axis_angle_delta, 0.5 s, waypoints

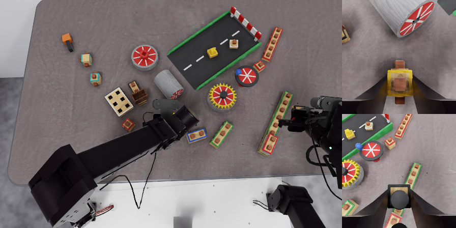R 243 -332 187, 67 -7 -74, -12 -99 -2, 31. L 290 25 23, 51 -4 -86, -4 -100 2, 31. Camera 76 32 765, 30 -1 -95, -5 -100 0

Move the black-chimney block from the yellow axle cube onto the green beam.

right position: 0.2 -0.2 0.3; rotation: -0.43 -0.84 -0.34 1.4; gripper: 0.0
left position: 0.2 0.2 -0.1; rotation: 0.53 -0.67 0.52 1.0; gripper: 4.4
